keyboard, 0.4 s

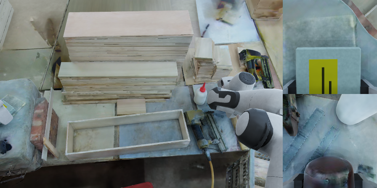R 430 1016 612, -3 98 17, -13 -17 98, 55. L -558 775 416, 0 100 -1, 83 -1 -56, 66. Camera 1059, 0 84 55, 100 0 0

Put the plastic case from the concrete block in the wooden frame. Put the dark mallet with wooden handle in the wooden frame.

R> r24 e8 x41 L> d24 r43 q3 x41
